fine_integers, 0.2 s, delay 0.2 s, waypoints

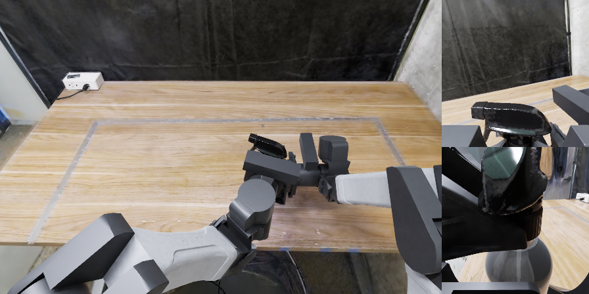R 425 -64 75, 7 99 -7, 100 -8 -3, 56. L 423 -77 175, 96 -28 7, -28 -96 -10, 29. Camera 34 21 635, 69 1 -73, 1 -100 -1
42478,-6380,7473,-13324,-12024,-12061,5581,42330,-7699,17468,20178,-4013,21929,2859

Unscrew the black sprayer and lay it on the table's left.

42329,-6052,7428,-13254,-12074,-12010,1470,42290,-7550,20019,20827,-2867,22921,0
